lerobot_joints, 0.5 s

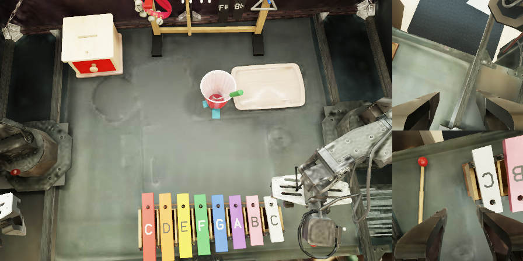R joints 27 -14 29 17 65 -60, -189 -215 168, -31 2 -95, 14 99 -3, 40. L joints -71 -43 38 0 69 -1, -217 390 233, -40 -14 -91, -34 94 0, 45. Camera -201 6 854, 28 0 -96, -6 -100 -1
{"right_j1.pos": 26.9, "right_j2.pos": -13.8, "right_j3.pos": 29.3, "right_j4.pos": 17.1, "right_j5.pos": 64.9, "right_j6.pos": -60.4, "right_grip.pos": 66, "left_j1.pos": -70.8, "left_j2.pos": -42.9, "left_j3.pos": 38.0, "left_j4.pos": -0.1, "left_j5.pos": 68.9, "left_j6.pos": -0.7, "left_grip.pos": 75}

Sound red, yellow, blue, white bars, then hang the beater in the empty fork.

{"right_j1.pos": 43.3, "right_j2.pos": -16.3, "right_j3.pos": 33.9, "right_j4.pos": 2.9, "right_j5.pos": 67.0, "right_j6.pos": -31.1, "right_grip.pos": 71, "left_j1.pos": -70.8, "left_j2.pos": -42.9, "left_j3.pos": 38.0, "left_j4.pos": -0.1, "left_j5.pos": 68.9, "left_j6.pos": -0.7, "left_grip.pos": 76}
